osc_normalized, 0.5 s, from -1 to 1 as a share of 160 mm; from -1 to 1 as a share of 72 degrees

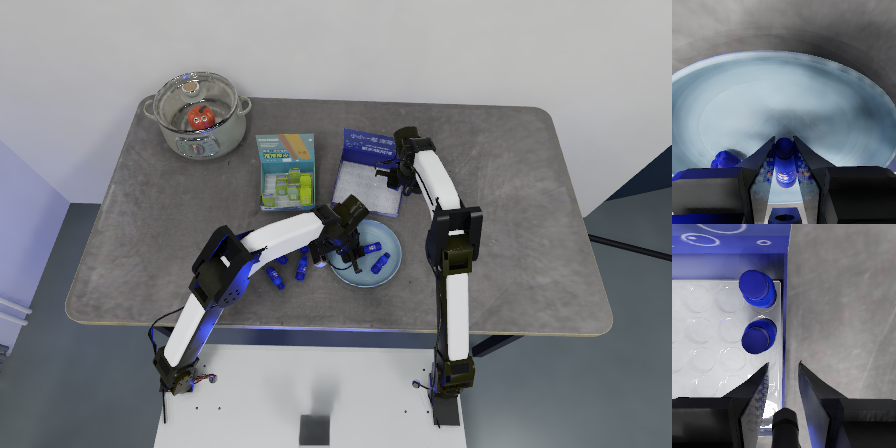R 513 -234 39, 20 -5 -98, -22 -97 0, 24. L 325 -103 22, 10 -35 -93, 96 28 0, 15. Camera -106 -33 981, 47 -1 -88, 2 -100 2

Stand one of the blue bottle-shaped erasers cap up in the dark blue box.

[0.000, 0.000, 0.000, -0.002, -0.002, 0.000, 0.88, 0.008, 0.012, 0.108, 0.000, -0.016, -0.025, 1.00]
